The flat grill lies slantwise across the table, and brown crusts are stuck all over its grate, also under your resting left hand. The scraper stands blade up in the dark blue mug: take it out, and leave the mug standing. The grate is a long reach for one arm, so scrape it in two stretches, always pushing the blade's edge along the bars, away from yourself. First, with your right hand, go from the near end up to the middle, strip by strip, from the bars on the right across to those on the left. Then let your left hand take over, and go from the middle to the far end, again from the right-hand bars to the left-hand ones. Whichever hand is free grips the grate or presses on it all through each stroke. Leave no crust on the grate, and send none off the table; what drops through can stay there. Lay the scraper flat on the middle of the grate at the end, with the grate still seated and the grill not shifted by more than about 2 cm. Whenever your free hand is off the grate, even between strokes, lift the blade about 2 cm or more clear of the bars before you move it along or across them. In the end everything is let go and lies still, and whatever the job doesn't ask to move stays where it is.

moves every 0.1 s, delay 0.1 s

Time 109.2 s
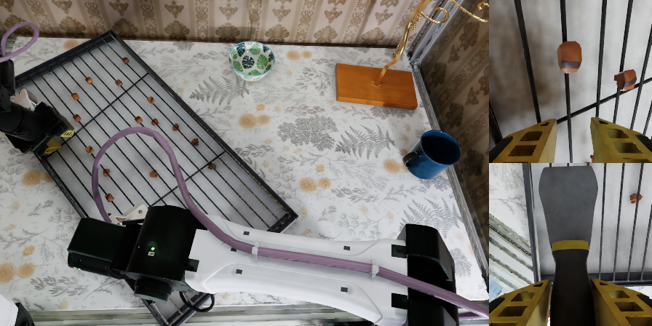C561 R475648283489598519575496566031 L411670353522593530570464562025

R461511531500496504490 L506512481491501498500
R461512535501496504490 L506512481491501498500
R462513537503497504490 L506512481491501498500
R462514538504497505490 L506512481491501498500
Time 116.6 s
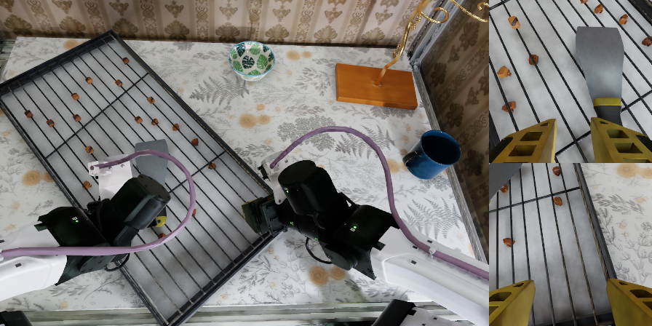C561 R519657318458573553585512551059 L456660316489570570597493523025

R498493484501481507500 L506484496516493505500
R489495482501484505500 L506484496516494505500
R491496485501488505500 L511485492515496506500
R493494488501491505500 L506484497512496504500
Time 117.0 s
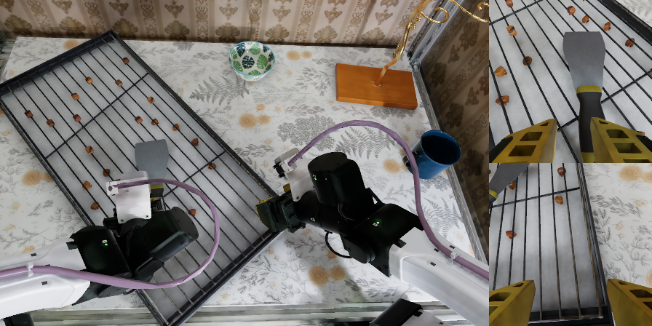C561 R523656318451572549580515559059 L461660312485560578598497521025

R493494489501492504500 L503482500511495503500
R494494492501493504500 L504480501511496502500
R495496494500495503500 L506482499510497503500
R498500496500497502500 L505483499508497504500
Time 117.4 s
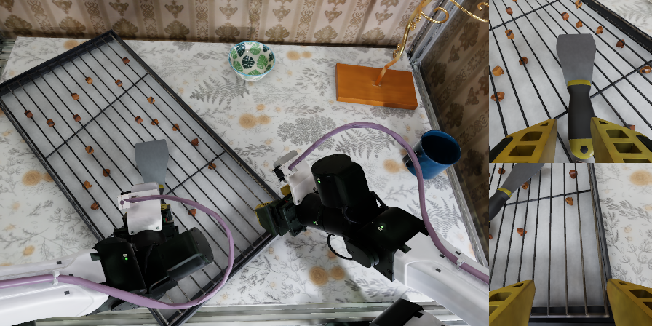C561 R521654316446570546575516564059 L465660310483554582598498521025

R498500498 L503483500508497504500
L503483499508498504500
R499498502 L502484499508498504500
R500498502 L502484500507498504500
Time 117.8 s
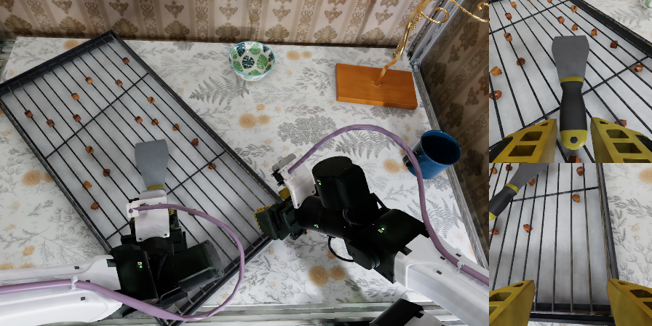C561 R521655315444570544573517566059 L467660308482551584598500521025

R500498502 L500483502506498503500
R500498502 L498483503505498502500
R500498502 L497484504505498502500
R500498502 L497484504504498502500
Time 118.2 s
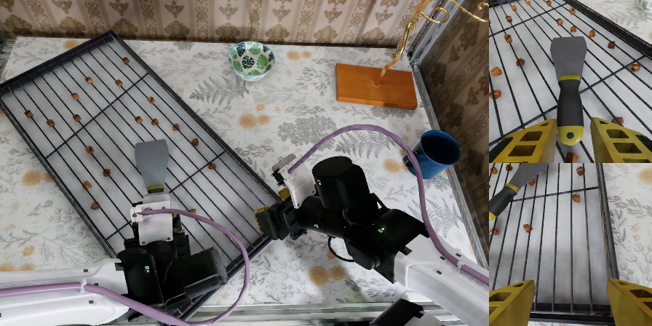C561 R521655315444570544573517566059 L468660307482549585598501521025

R500498502 L497484504504498502500
R500498502 L497484503504498502500
R500499502 L498486503504498502500
R500499502 L498490502503499501500
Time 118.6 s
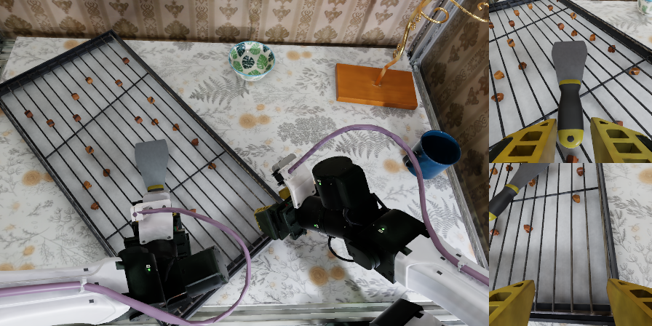C561 R521655315444570544573517566059 L468658308480547586598501522025

R500499502 L498494501
L499497500
L499498500
hold
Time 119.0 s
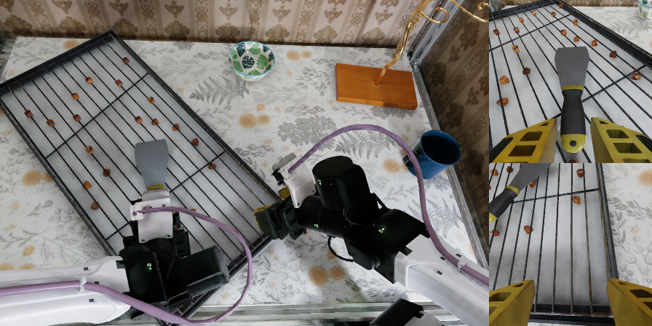C561 R521654315444569545573517566059 L468657308479545587597503522025

hold
hold
hold
hold
